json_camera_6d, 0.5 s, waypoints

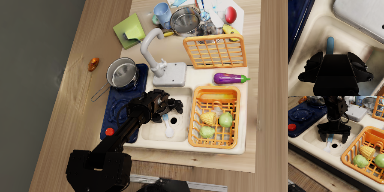R 72 51 825, 32 25 91, 88 -43 -19, 55. Camera 700, -37 -39 -84
{"arm": {"position": [0.072, 0.051, 0.825], "rotation": [-0.348, -0.867, 0.357, 0.881, -0.432, -0.190], "gripper": 0.055}}

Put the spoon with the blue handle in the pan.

{"arm": {"position": [0.071, 0.051, 0.832], "rotation": [-0.335, -0.872, 0.356, 0.882, -0.423, -0.206], "gripper": 0.056}}
